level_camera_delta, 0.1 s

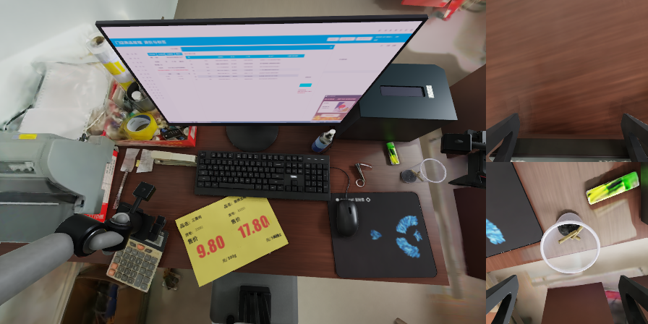R 534 499 124, 0 100 -1, 30 1 95, 89. L -308 618 -8, 4 99 11, 94 0 -33, 89. Camera 650, -3 96 27, 100 3 0

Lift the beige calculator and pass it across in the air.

R488499493498505505501 L501478503500500500501
